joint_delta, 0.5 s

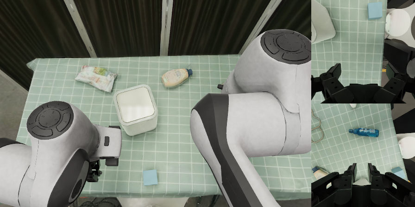R joints -1 -26 8 -143 3 117 67, 404 -192 314, 2 -1 -100, -96 29 -3, 23. L joints -7 -39 -11 -163 -8 123 32, 299 153 235, -2 1 -100, -100 -4 2, 85. Camera 206 -19 874, 39 2 -92, 4 -100 -1

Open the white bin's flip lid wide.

R504698617648495539863477 L419687319484408721282500
